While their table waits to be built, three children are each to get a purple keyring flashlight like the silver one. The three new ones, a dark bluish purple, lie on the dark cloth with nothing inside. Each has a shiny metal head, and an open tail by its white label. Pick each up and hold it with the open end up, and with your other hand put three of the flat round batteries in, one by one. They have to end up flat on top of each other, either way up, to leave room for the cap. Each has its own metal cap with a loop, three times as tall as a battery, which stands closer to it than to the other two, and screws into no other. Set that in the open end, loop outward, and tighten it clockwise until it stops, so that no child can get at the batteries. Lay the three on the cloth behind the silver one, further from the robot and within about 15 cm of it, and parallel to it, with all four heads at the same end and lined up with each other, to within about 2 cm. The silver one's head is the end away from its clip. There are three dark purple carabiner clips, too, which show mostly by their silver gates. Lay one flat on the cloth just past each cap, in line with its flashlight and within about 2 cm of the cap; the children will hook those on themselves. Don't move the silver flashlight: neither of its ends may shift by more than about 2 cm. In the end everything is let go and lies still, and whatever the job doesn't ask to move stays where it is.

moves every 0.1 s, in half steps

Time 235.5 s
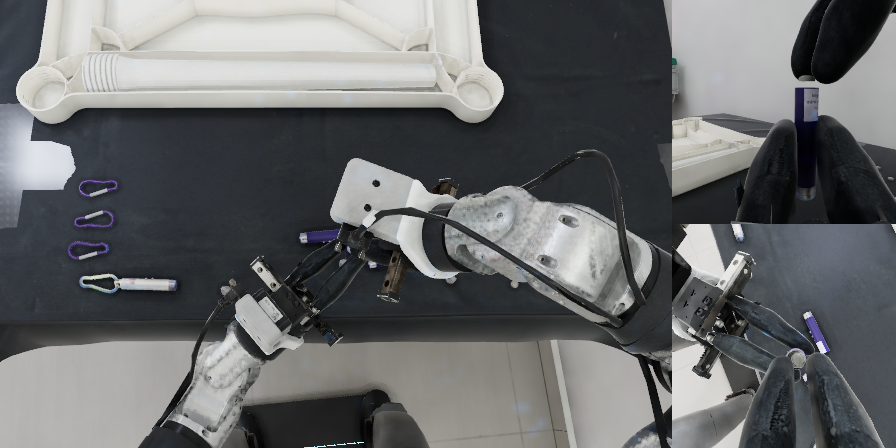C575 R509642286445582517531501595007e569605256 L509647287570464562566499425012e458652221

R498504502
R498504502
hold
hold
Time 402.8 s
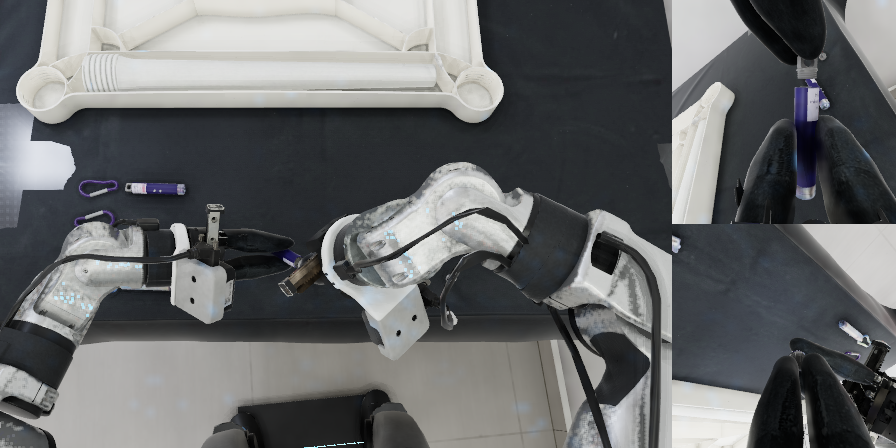C575 R498650281461592508430476433002e556606265 L493655286593535512489555418012e436631239

R498502502
R496502504
R496502502
R498502502
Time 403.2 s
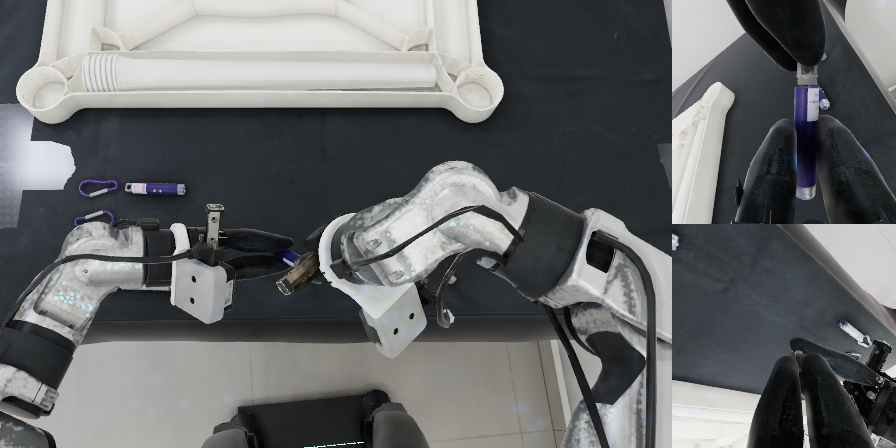C575 R498651281461592508430476433002e555607265 L493655286593535512489555418012e436631239

R498502502
R496502504
R496504504
R496504504
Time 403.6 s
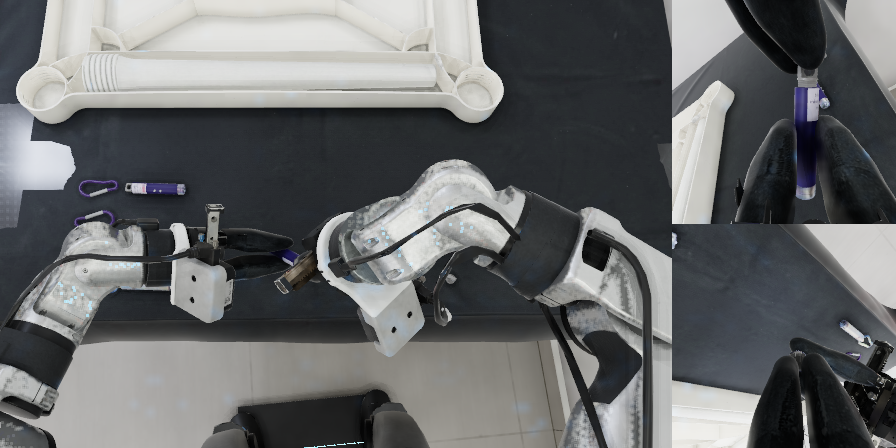C575 R497651282461592508430476433002e555607266 L493655286593536512489555417012e436631239

R496502504
hold
L502498496
L502498496
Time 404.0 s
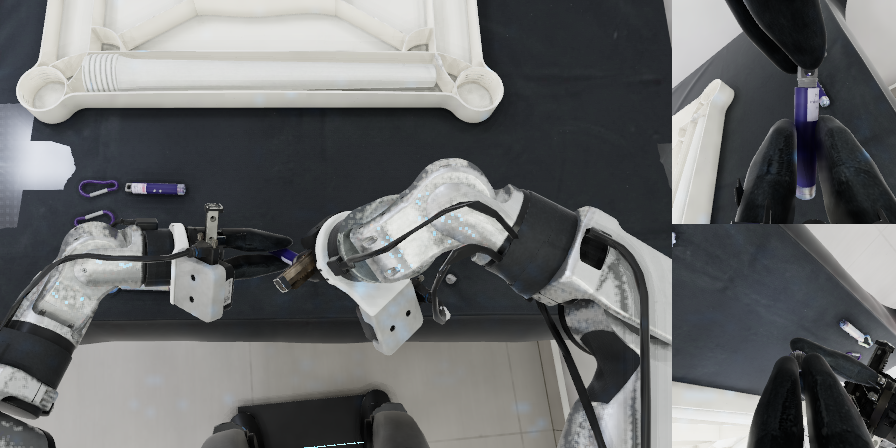C575 R497651282461592507430476433002e555607266 L493655286592536512489555417012e436631239

L502498496
L502498498
L504498498
L504498498
L502498498
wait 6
R500498500
R500500502
hold
hold
hold
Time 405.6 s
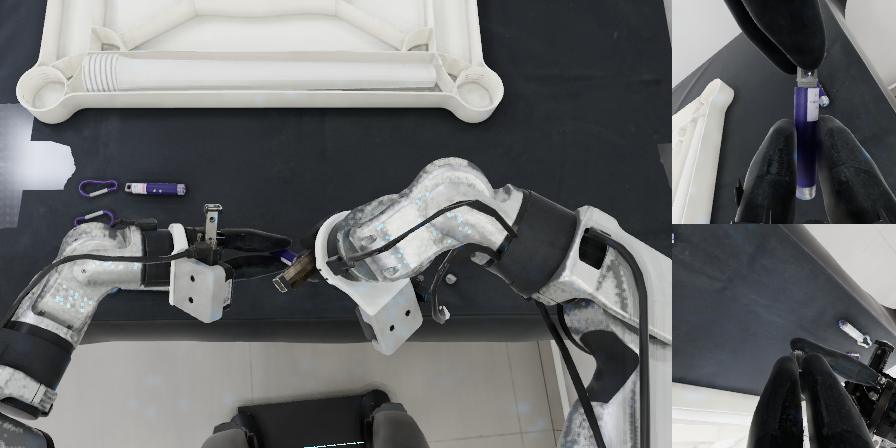C575 R497651282461592507430475433003e554607266 L493655286592536512489555417012e436631239

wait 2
R500498500506496497498
R500498500511492493498
R500498502515488489498
R500498504515488489498
R502498504511492493498
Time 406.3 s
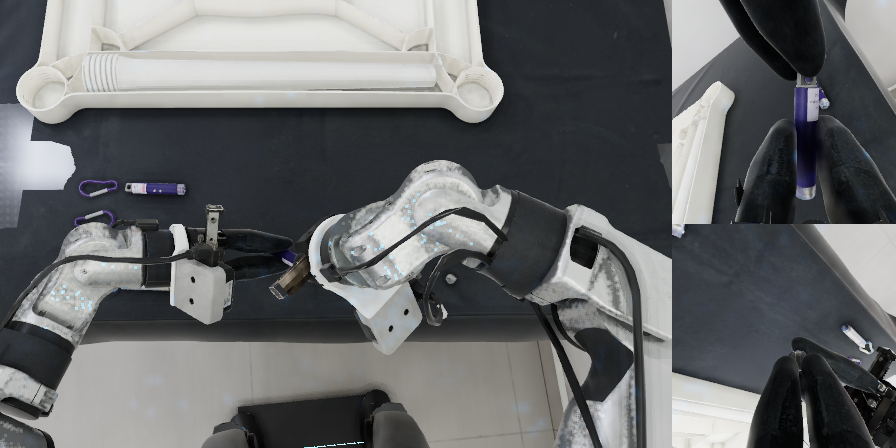C575 R497651282465593511433483428002e553606266 L493655286593536512489555418012e436631239

R502498502506496497498
hold
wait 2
R502498504
R502498504
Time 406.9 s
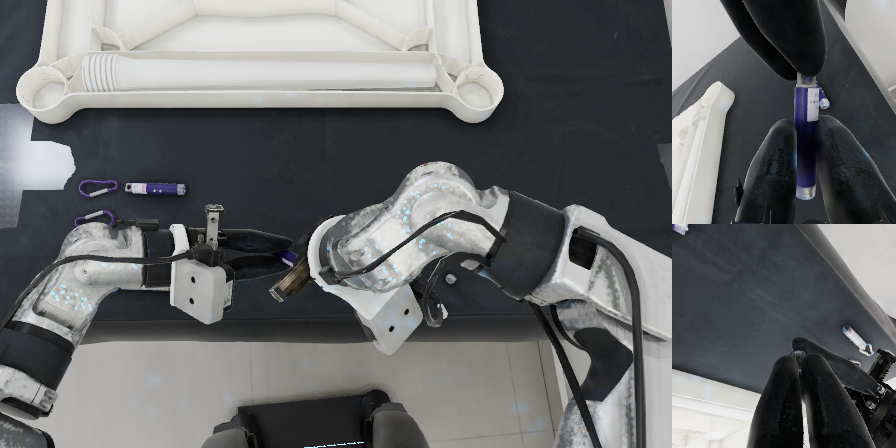C575 R497651282465593512434484427002e553606266 L493655286593536512489556418012e436631239

hold
hold
R500500502491510507498
R500500500479518514498
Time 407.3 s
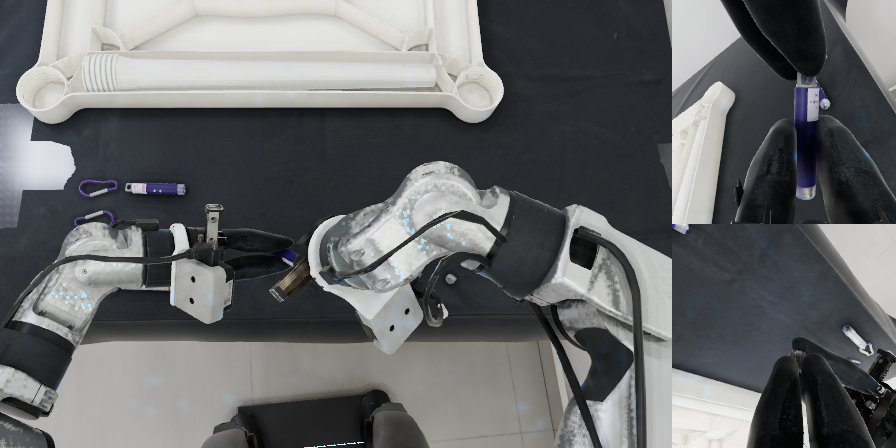C575 R497651282464593511433483428002e553606266 L493655286593535512489555417012e436631239

R498500498470526521498
R500500500467528525498
R500500500467528525498
R500498500465528525498
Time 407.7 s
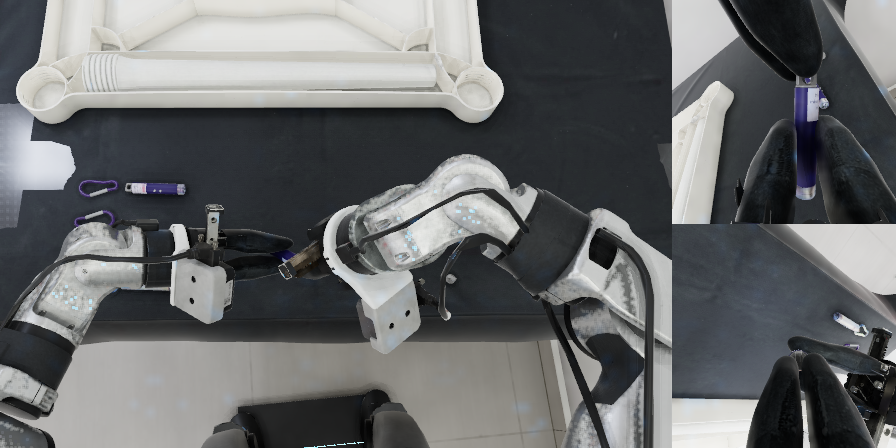C575 R497652282455589502427465441003e556608265 L493655286593536512489555417012e436631239

R500498500465528525498
R498498500465530525498
R498498500465528525498
R498500498465528525498
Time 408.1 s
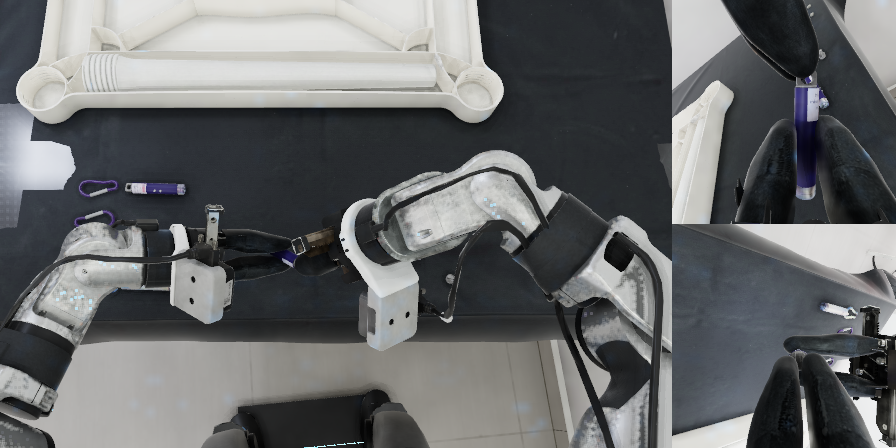C575 R496652282442581494426444464003e559611263 L493655286593536512489555417012e436631239

R498498498465528527498
R498498498465528525498
R498498498465528525498
R498498498465528527498
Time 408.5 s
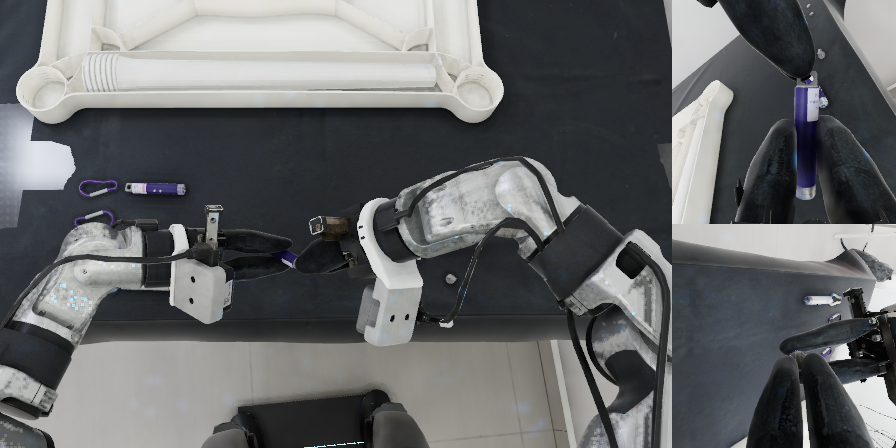C575 R496652282430571490430429488003e562614261 L493655286593536512489555417012e436631239

R496498498465528527498
R496496498465528527498
R496496498465528525498
R496496496465528527498
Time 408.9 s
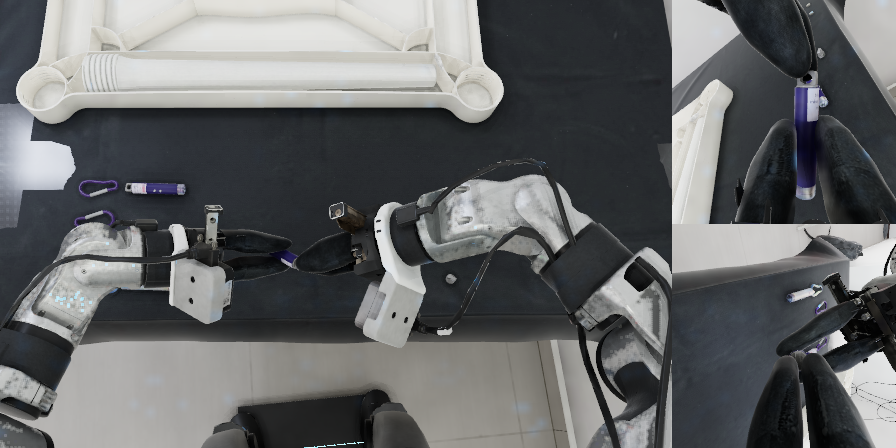C575 R496652282419558490441420512003e565617258 L493655286592536512489555417012e436631239

R498498498465528527498
R498498498465528527498
R498496500465528527498
R496496500465528527498
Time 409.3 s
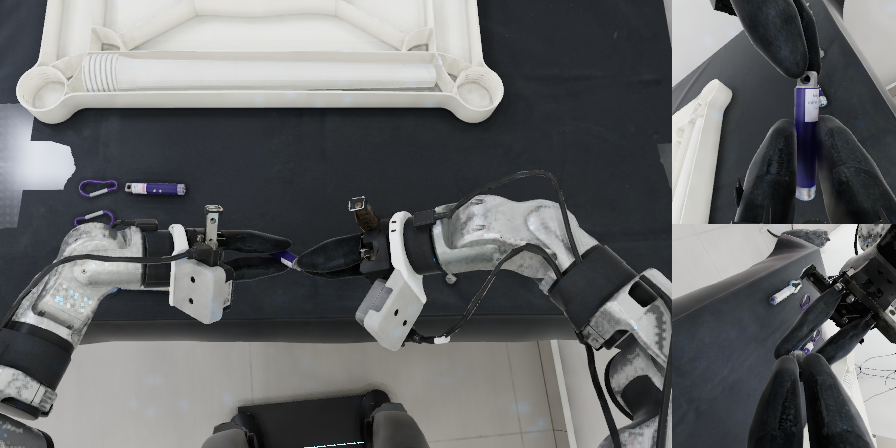C575 R496652282411545494456418536003e567620255 L493655286592536512489555417012e436631239

R496496500465528527498
R496494498463528527498
R496494498463528527498
R496494498463528527498
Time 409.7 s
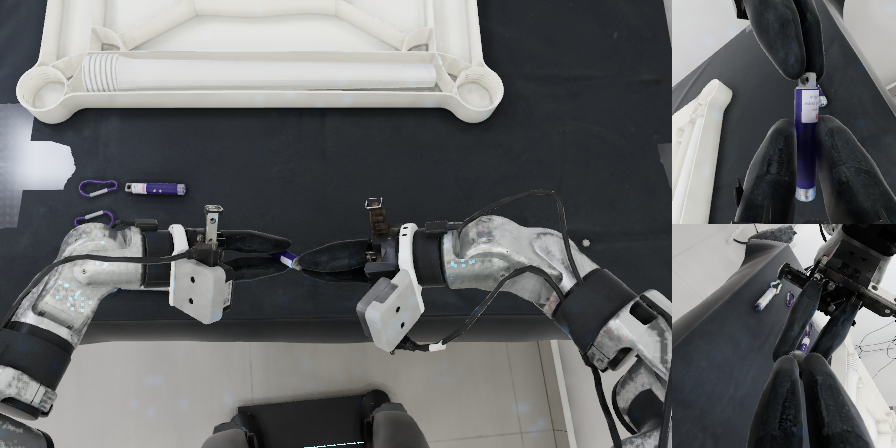C575 R496652282406533502474422556003e570623252 L493655286592536512489555417012e436631239

R496494498465528529498
R494494497465528529498
R494494497465528529498
R494492497465528527498
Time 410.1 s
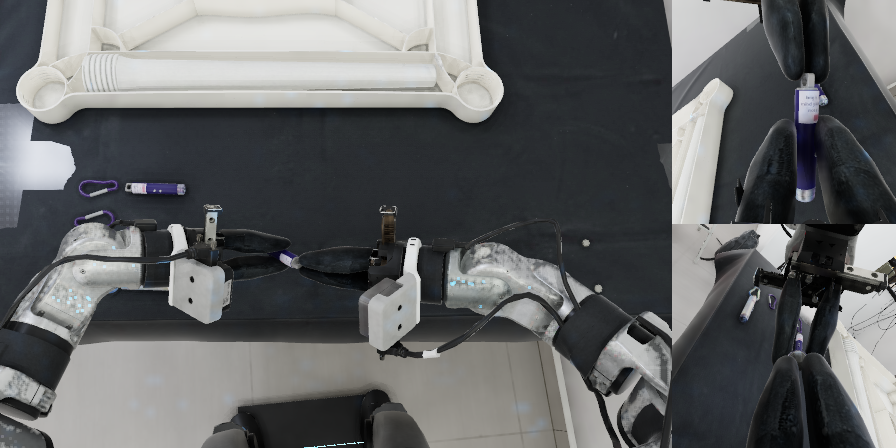C575 R495652282403521513495432573003e571626248 L492655286592536512489555417012e436631239

R496492498465528527498
R496494498465528527498e507526471
R496494498465528529498e505528470
R496492498465526529498
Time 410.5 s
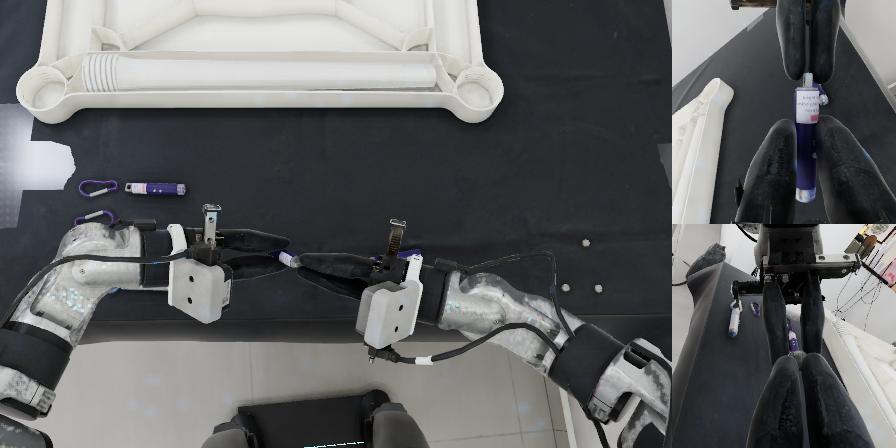C575 R495652282404511526517447583003e572630244 L492655286592536512489555417012e436631239

R496492498465526527498
R496494498465526529498
R496494498465528529498
R496494496465526529498 L502500496
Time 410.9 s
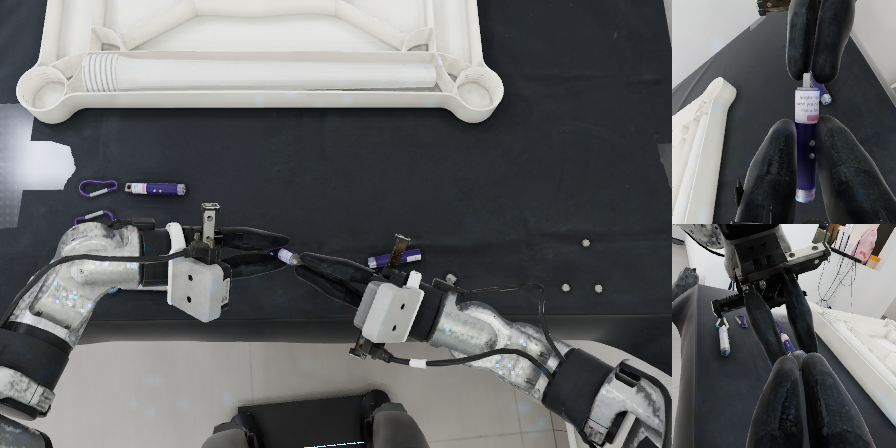C575 R495651283408504540537466587003e572632240 L492655286592536513490555417012e436631239

R496494496465526527498 L502502496
R496494496465526529498 L504502496
R498494496465528529498 L504502496
R498494496465528529498 L502502496
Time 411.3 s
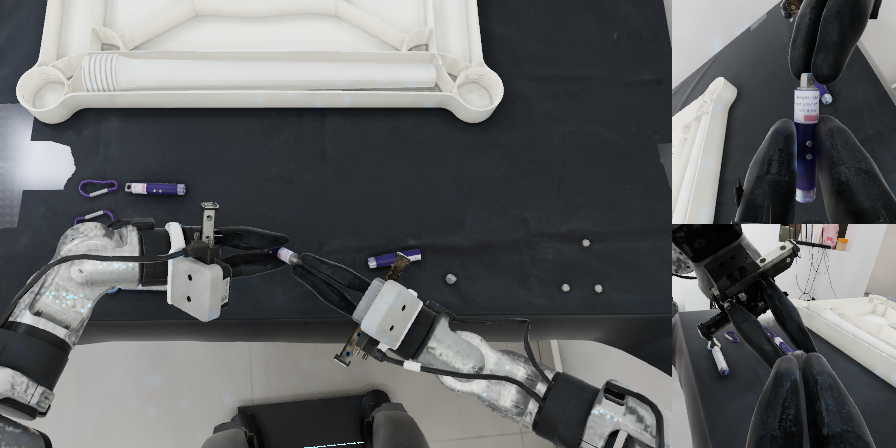C575 R495651283416500554554488583003e572635237 L492655287592536514490556417012e436631239

R499496494465526527498 L502502496
R499496494465526527498 L503504494
R499496494465526527498 L503504494
R499498494463526529498 L503506492
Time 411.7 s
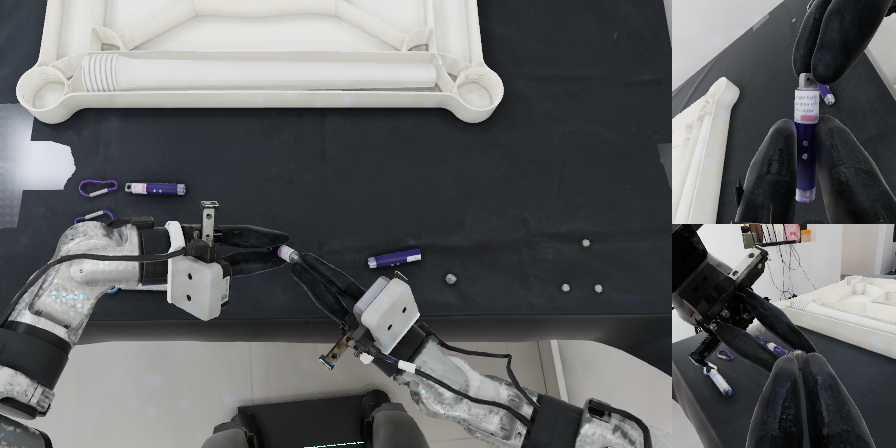C575 R495650284425499566566508575003e571638234 L492654287592536514491556418012e436630239

R499498494465526529498 L503506492
R499498494465526529498 L503506492
R499498494465526527498 L503506492
R499498492463526527498 L503506490
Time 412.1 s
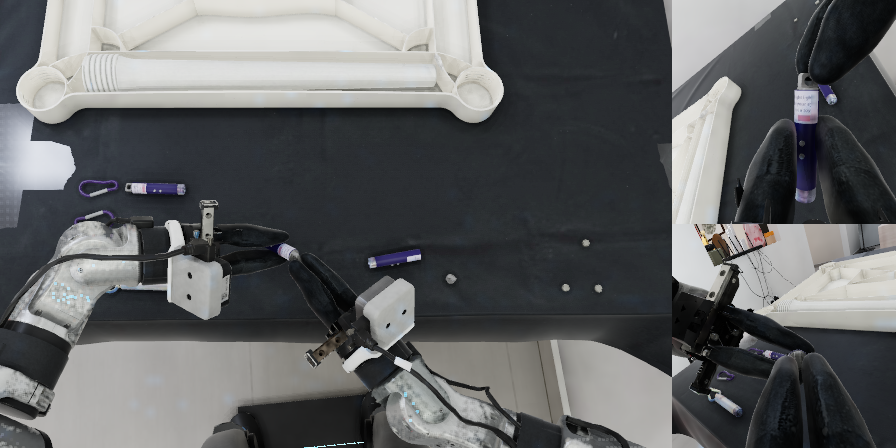C575 R495650284438503579575534558003e567643231 L492654287592535515492556418012e436630239

R501500492463524527498 L503506490498506502490
R501500492465524527498 L503508490498506502490
R501500492476516520498e480518476 L501508490498506502490
R499502490487508511498 L501508490498504504490
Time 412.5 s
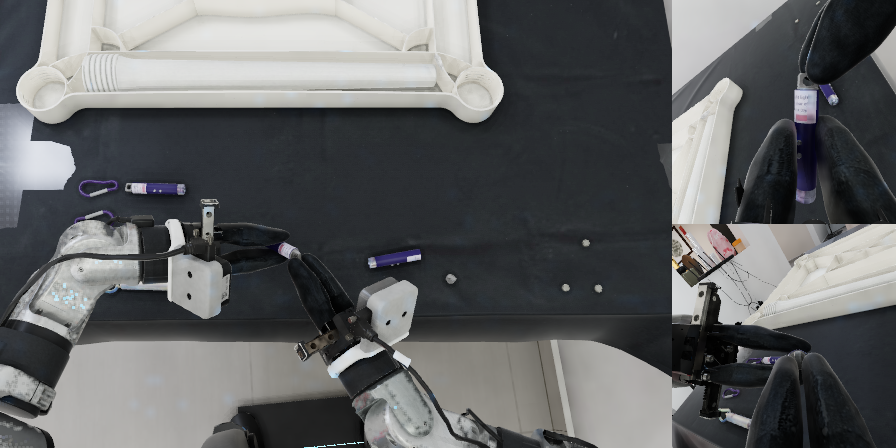C575 R495650284448509585576550541003e563647228 L492654287593535515492557418012e436631239

R499500492493500505498 L501508490498504504490
R499500492 L503508488498506504490
R497502490496498504498 L503508486498506504490
R497502490 L503510486498506504490
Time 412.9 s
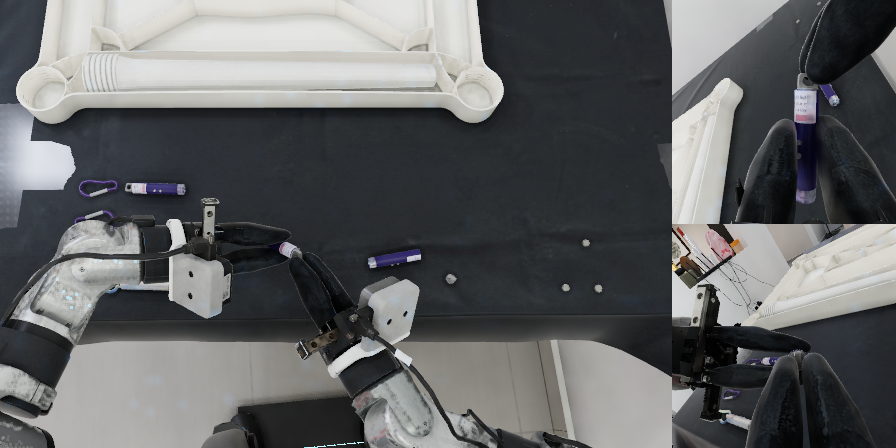C575 R496650285449509585576551541003e563647228 L492654288593534515492557418012e436631239

R497502490 L503508486498506504490
R497502490 L503510486498506504490
R497502490 L503510486498506504490
R497502490 L503510486498506504490
R497502490 L503510486498506504490
R497502490 L503510486498506504490
R497502490 L501510486498506504490
R497502490496498504517 L501510486498506504490
R497502490496498504517 L501510486498506504490
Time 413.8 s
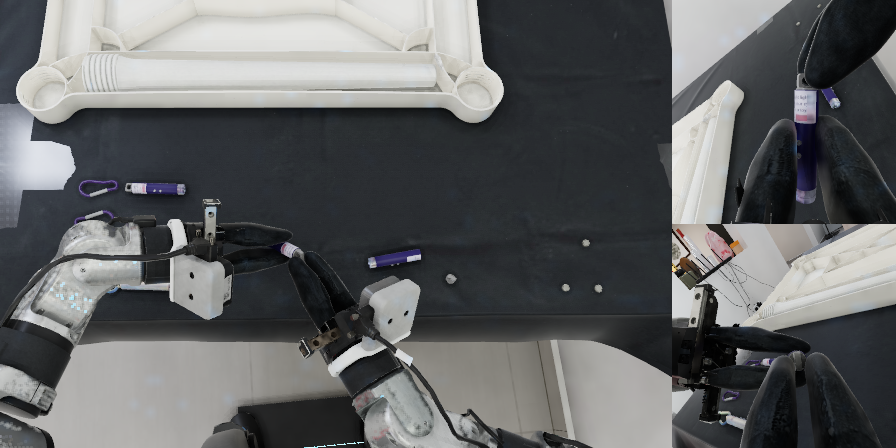C575 R496650285449509586576551540011e563647228 L493653287593534515492557418012e436631239

R495502487496498504512 L499512488496506504490
R493502487 L499512492496504504490
R497502492 L496510498
R500498496 L485510509495494506490
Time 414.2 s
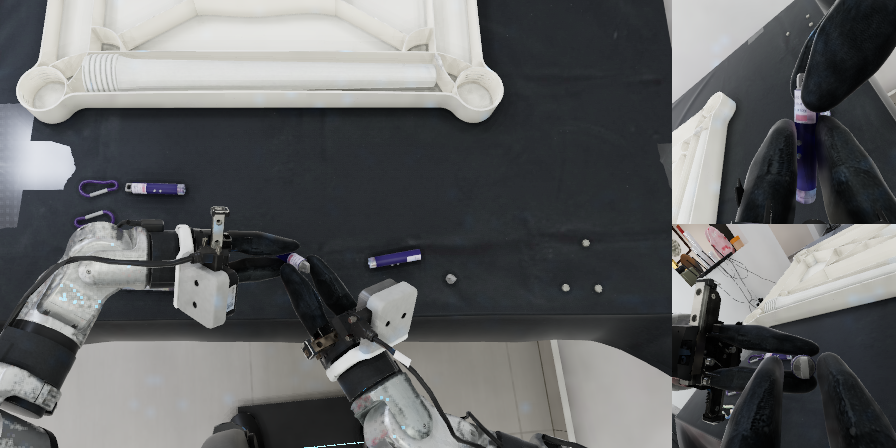C575 R495651284448511585575552540018e563647227 L494654285594534510488557419012e436631239

L489508507496494504490
L491506505
L493504505
R507494495 L496502504
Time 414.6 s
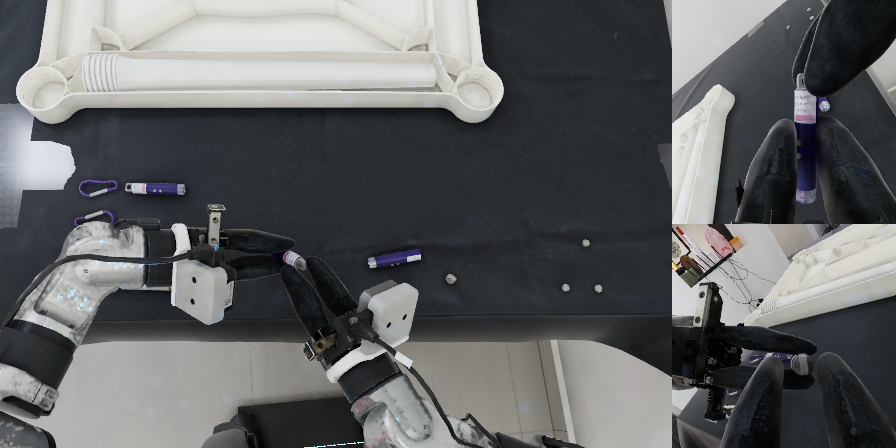C575 R495651283448511585575553540018e563647227 L493655286593535511489556418012e436631239

R513488491
R519482486
R523480486
R525480486
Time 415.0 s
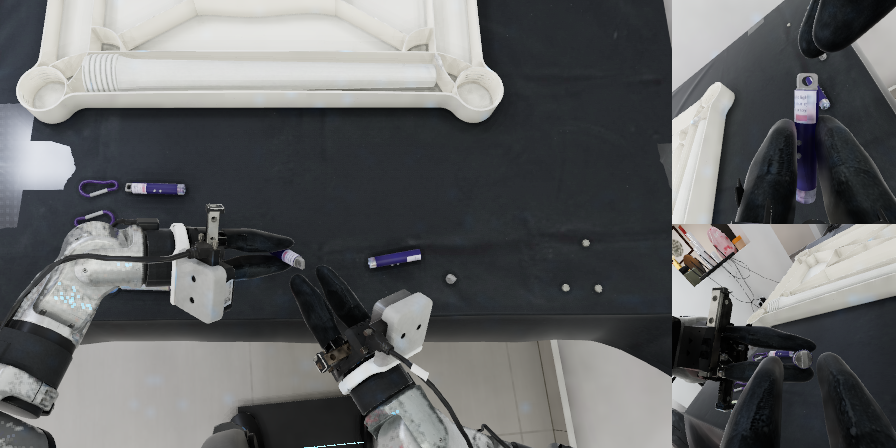C575 R498648280447511584574553540018e566645226 L493655286593536512489555417012e436631239

R523480490
R516486496
R508492501
R506498505
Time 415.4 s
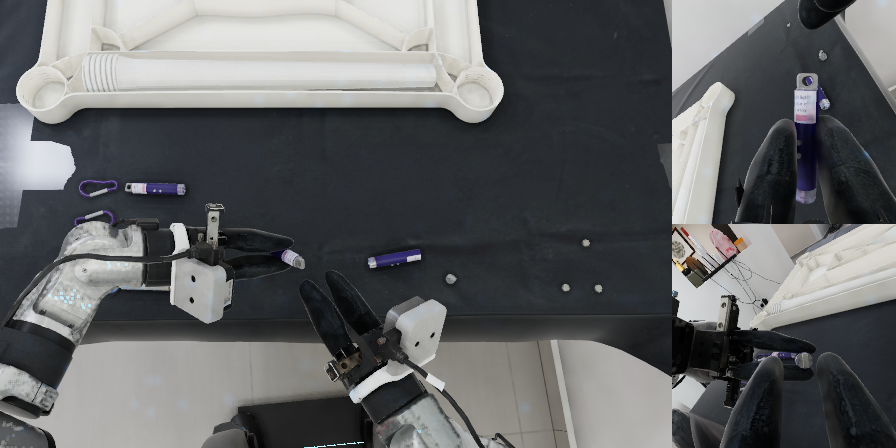C575 R500646279447510584574554541018e569643225 L493655286593535512489555418012e436631239

R506502505
R506502505
R504502504
R504502504
R504502502
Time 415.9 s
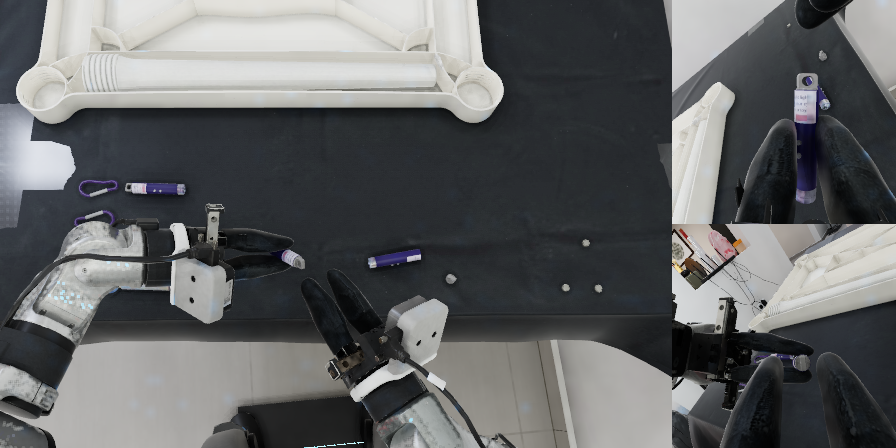C575 R500646279447510584574554540018e569643225 L493655286593535512489556418012e436631239

hold
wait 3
R508500499499496494500 L491502507500492498490
R516496496497490490500 L481504514498486498490
R521494492495484487500 L474502520498480496490
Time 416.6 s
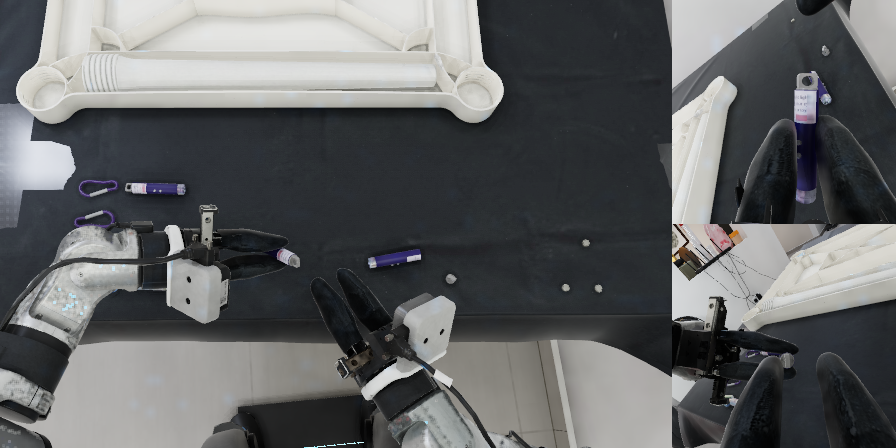C575 R503646279446514583577549542018e572640225 L491655287593535515493555417012e435631238

R519488492493482491500 L472500523498478496490
R511490493494488495500 L476500520498482496490
R515494495494490495500 L482500518500484498490
R520498498495492493500 L482500518498484498490
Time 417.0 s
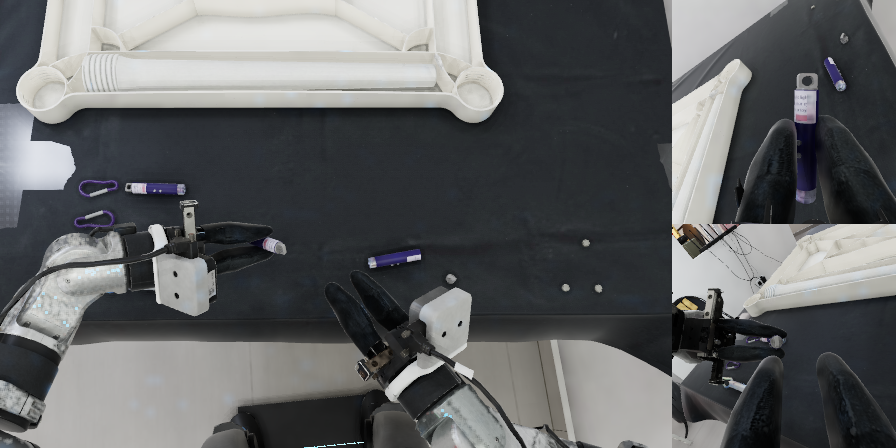C575 R506646278441520578576545546018e578632227 L488656289591533525503554416012e434631236

R530502499493492489500 L478504518498482498490
R530498501495492493500 L478502516498482498490
R530498501495492493500 L478500516498482498490
R526496502497494494500 L480498516498484498490
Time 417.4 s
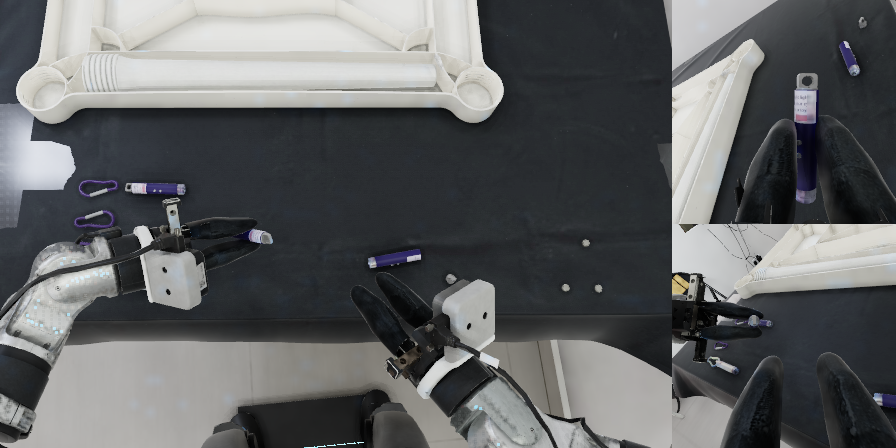C575 R512647278439527574577541549018e582622227 L484657292588533533512553416012e433631235

R526496502497494494500 L485498515498486498490
R528498503497494494500 L485500513498486498490
R532502505495496493500 L485500513498484498490
R531502507497496494500 L487500513500484498490
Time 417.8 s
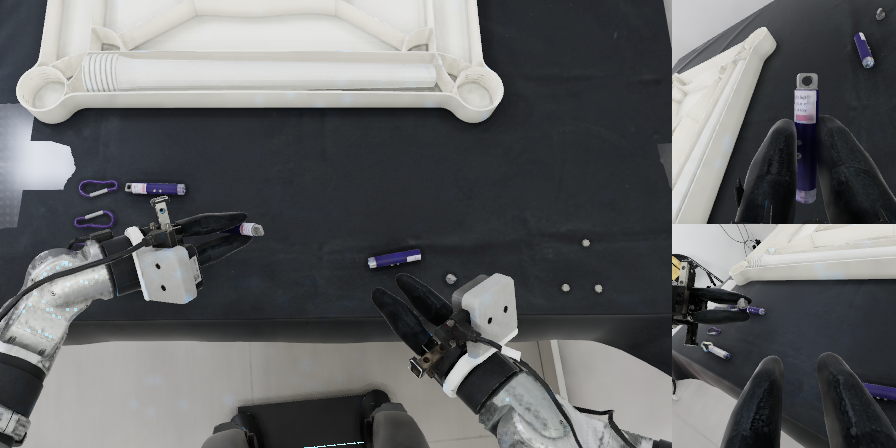C575 R517648278437532571577537551018e584613227 L482657294586532540519551416012e432631233

R533504509497496492500 L487500513500486498490
R535504509497496492500 L485500513500486500490
R535502509497498492500 L483502510498486500490
R525500508 L489500507498490500490
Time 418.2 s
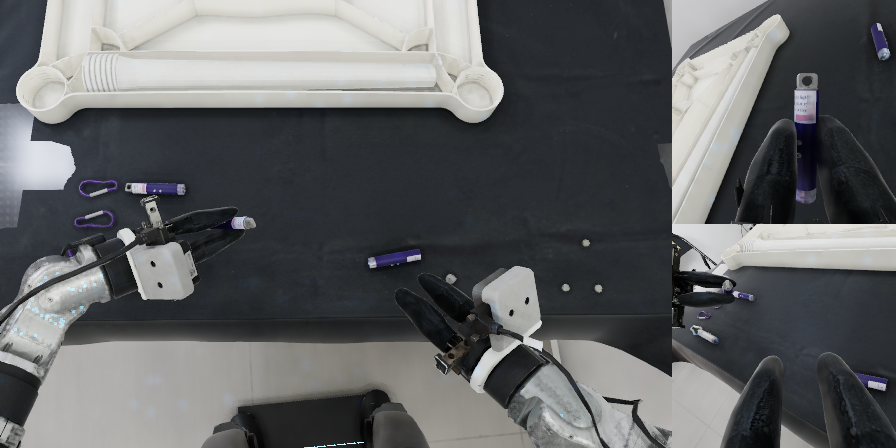C575 R522649278437538568578534553018e584604228 L479657295583532546526551418012e431631232

R525500508498500496500 L491500507498490500490
R529504509497498494500 L489500509498488500490
R537508510497498490500 L487502511498486500490
R537506510497498490500 L487500511498484500490
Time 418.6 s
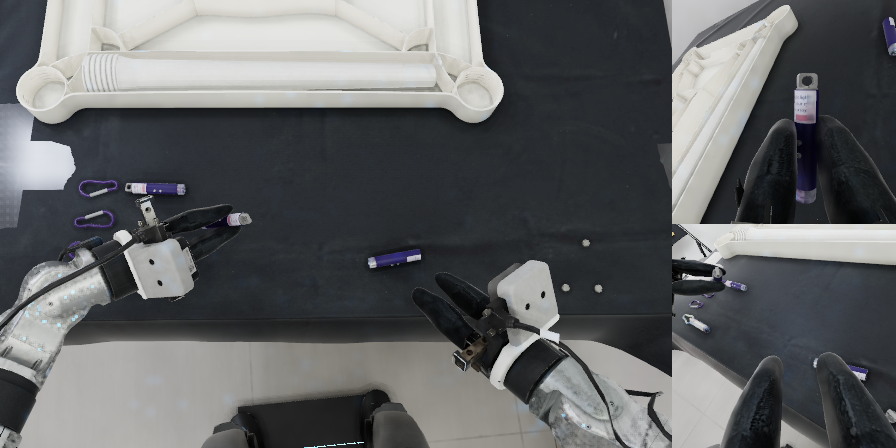C575 R527650278437542565578531555019e583598229 L478658296580533551531549419012e430630230

R537506510497498490500 L487500511498484500490
R539508508497498490500 L485500509498484500490
R539510508497498492500 L487500509500486498490
R539512508497500490500 L487500509500486500490
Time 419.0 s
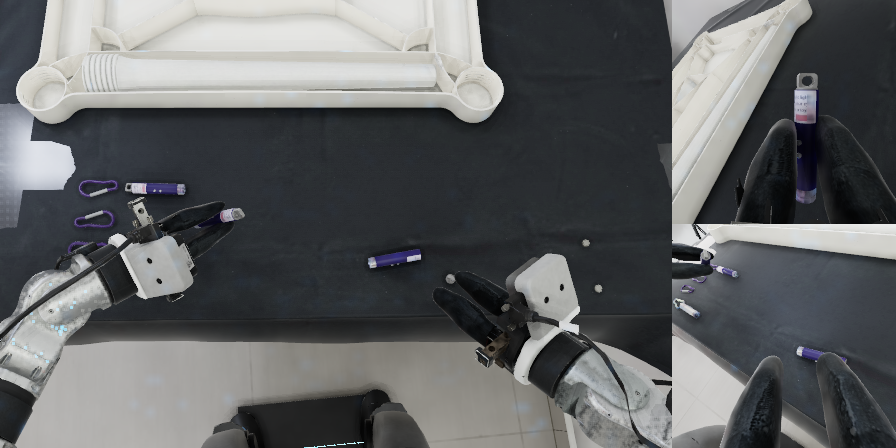C575 R532651278437547562577528557019e581593231 L476658297575533557538548421012e429630229

R541512510495500489500 L487500509498486500490
R541514508495500487500 L487500509498486500490
R543514508495500487500 L485500509498484500490
R544516506495500487500 L487500509498484500490
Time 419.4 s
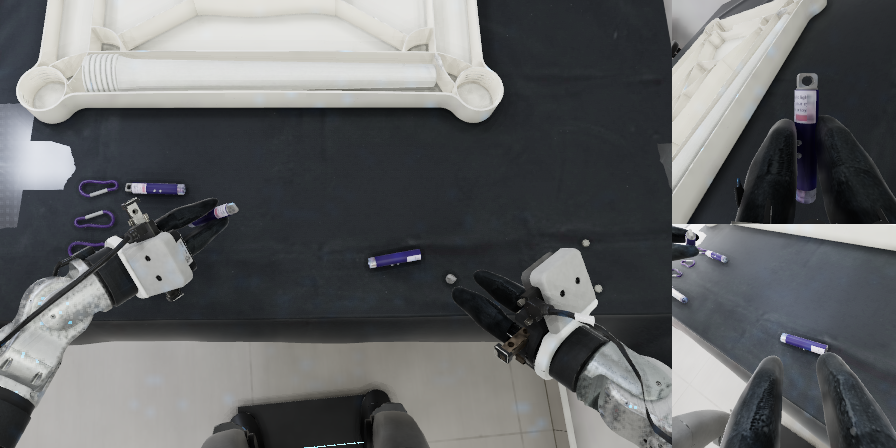C575 R537653279439552559577525558019e580590231 L474658298571534562545547424012e428630227

R544516506495498487500 L485500509498484500490
R542514506495500487500 L487500509498486500490
R541514508497500488500 L487500509498486500490
R541516508497500488500 L487502507498486500490
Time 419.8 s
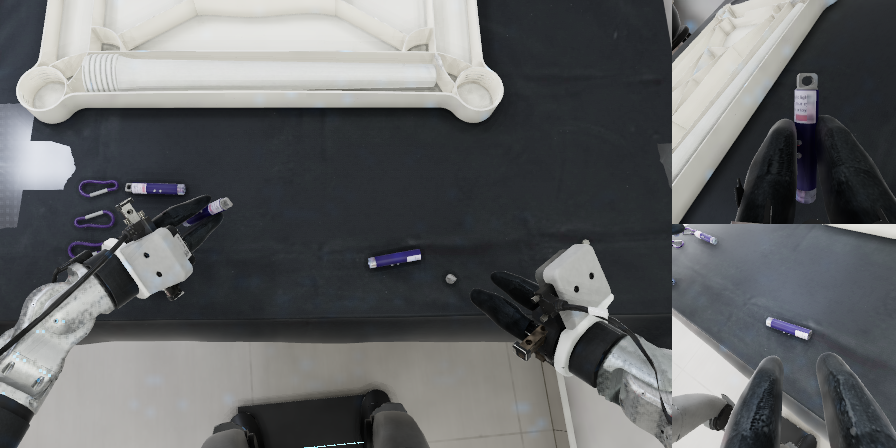C575 R542655279440557556577522560019e580589232 L473659300566534567551545427012e428630226

R543518508497500488500 L487502507498484500490
R544518506495500487500 L487502507498484500490
R544516506495500485500 L487500507498484500490
R544516506495500485500 L487500507496484502490
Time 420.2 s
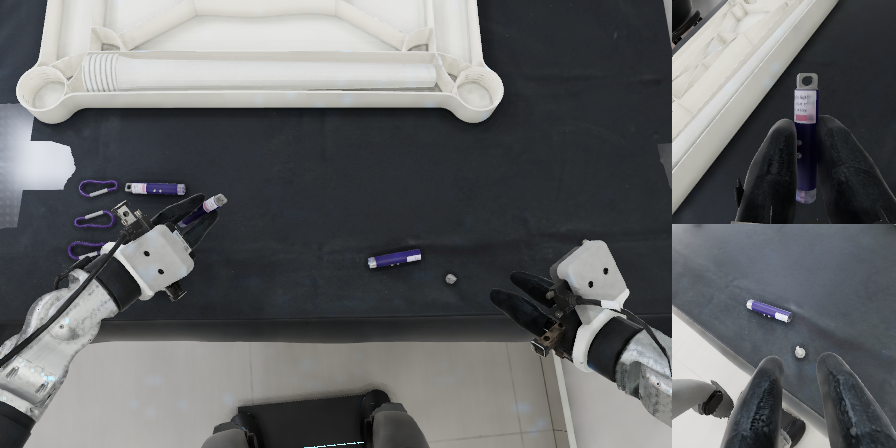C575 R547658279443562554578519560019e580589232 L471659300560535572558543431012e428630225

R537512508497500488500 L489500507498488502490
R537512510499500488500 L489500505498488500490
R537514510499500488500 L487502505498486500490
R541516510499500488500 L489502505496486500490
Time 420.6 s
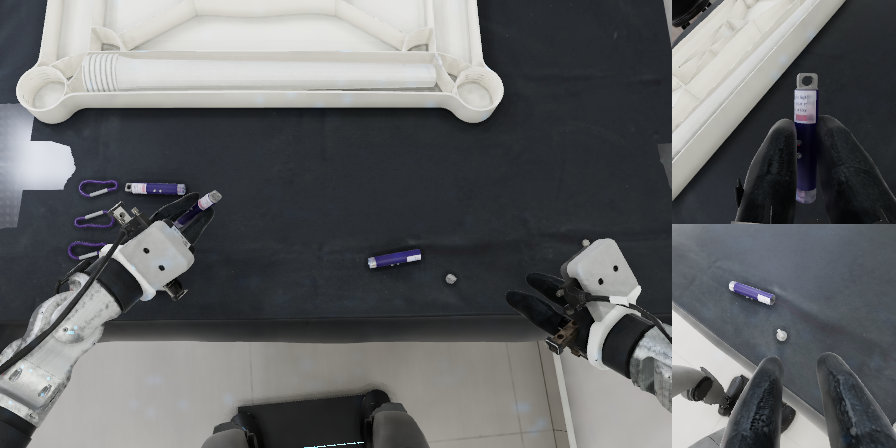C575 R552660279447567552578515561019e580590231 L470660301555537575563541434012e427629225

R541516510499500488500 L489500507496484500490
R541514510497498488500 L487500505498484500490
R541514510497498486500 L487500505498484500490
R537510510499500488500 L490500503498488502490
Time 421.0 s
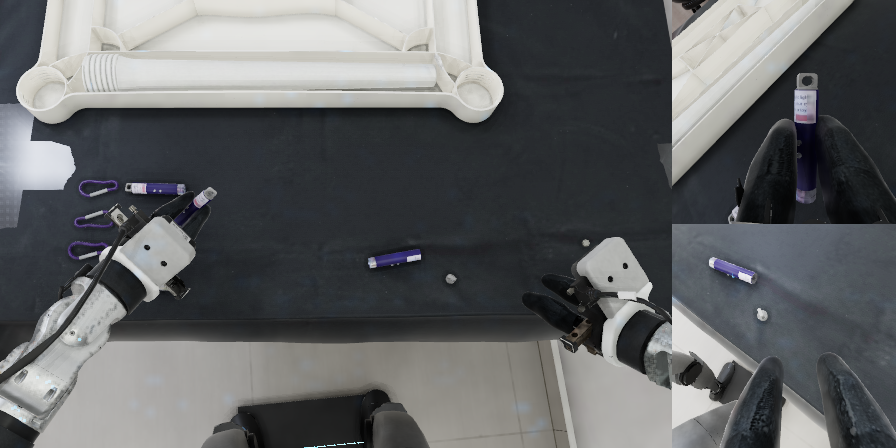C575 R557664279450571549578512562019e581592231 L468660302548538579569539439012e427630224

R535508511501500488500 L489500505498488502490
R537510512501500488500 L490502503498486502490
R541512512499500488500 L489502505496484500490
R543512512499500488500 L492502503496484500490
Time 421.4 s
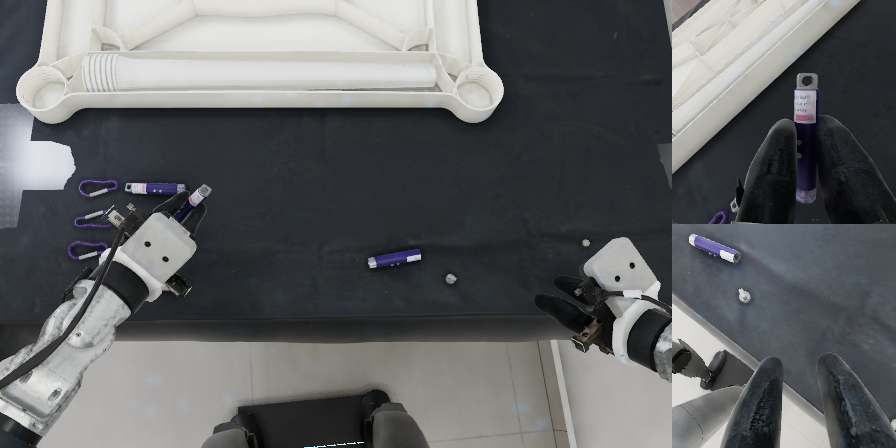C575 R562667279453575547577509563019e582594230 L467661302542540581573538443012e427630224

R543510514499500486500 L492502503496486500490
R543510514499500486500 L492500503498486500490
R535506513501500488500 L492500503498488500490e507512495
R533508513501500490500 L492500503498486500490e508514497
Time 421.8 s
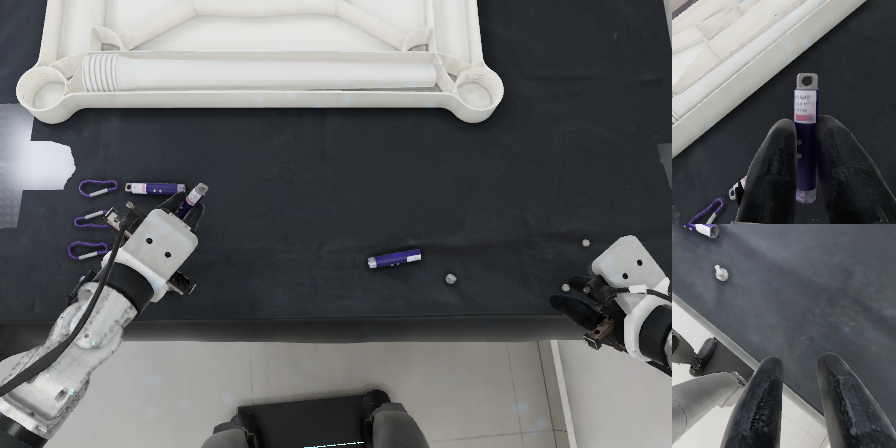C575 R567669280456578545577506564019e583597230 L466661302536542583578535448012e428631224

R533510513501500490500 L487500505496482500490
R537514514499500488500 L485500507496478502490
R541514514499500486500 L487502505494478499490
R533508513501500490500 L492500503498484502490
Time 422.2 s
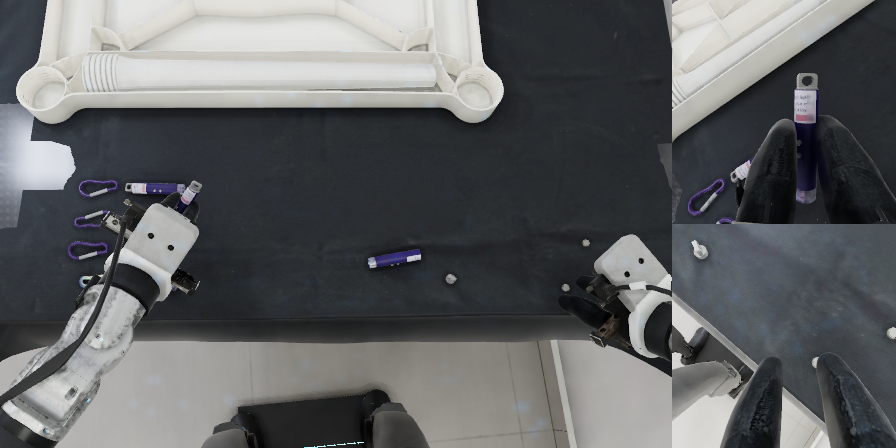C575 R571673280460581543576503565019e584601229 L464662303527545585584533456012e429633224

R525512514503502492500 L487498505496478500490
R519518516503502494500 L483500506494470497490
R517516516503502494500 L485500507492472497490
R517516514503504494500 L483502506492468497490
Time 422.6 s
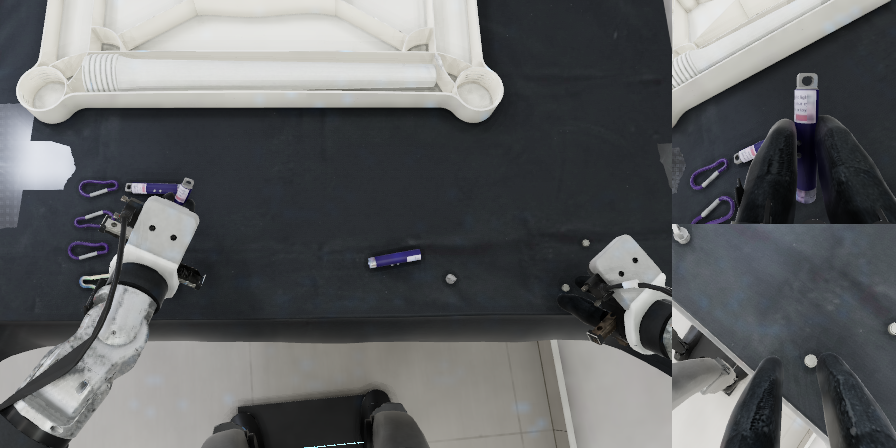C575 R572677281461582542575502566019e584605229 L462663303514549586590530468012e432635225

R515518513502504496500 L481502506490464495490
R511518511 L482504504489458493490
R515516509e497514508 L478504502489456493490
R515508507 L480504500489456491490
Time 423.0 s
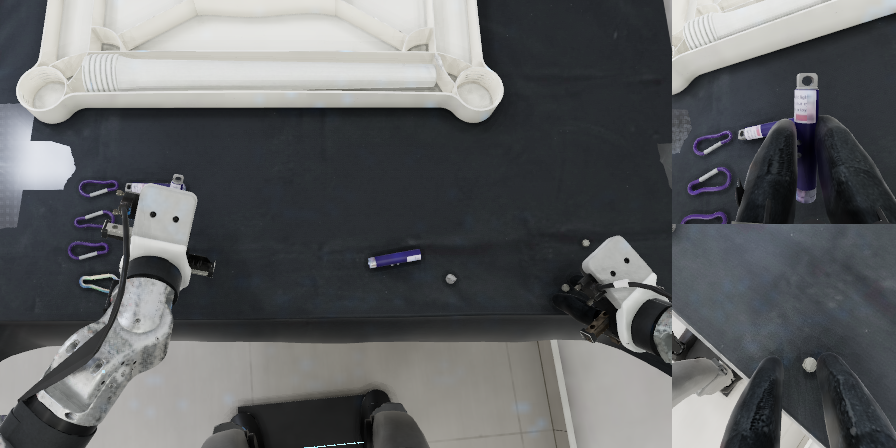C575 R571680282461582542575502566019e584609229 L461664304497554584597523489012e437640228

R514504505 L478504500489456489490
R514500501 L476506500487456489490
R511494507 L476508500487456489490
R511494507 L478508498487456489490
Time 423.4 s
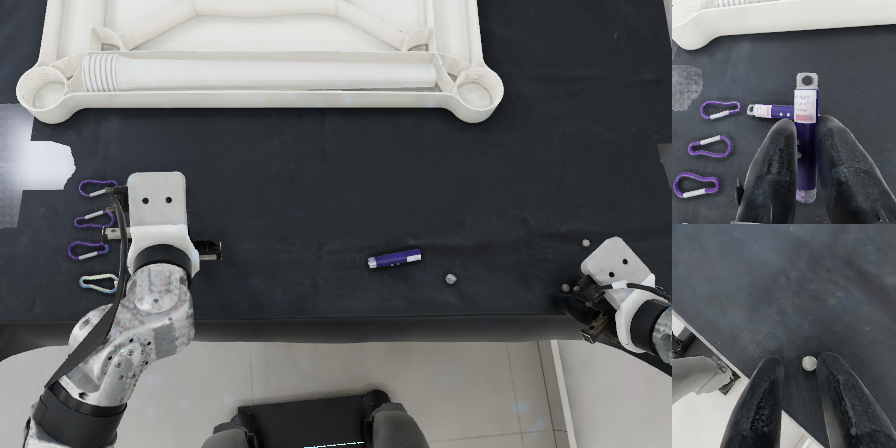C575 R572681282461582542575501566019e584609230 L458665304480561577598514514012e445644231

R511494507 L480510498487456489490
R508496505 L482510498487456489490
R504496504 L482510498487456489490
R500496504 L484510496489456487490
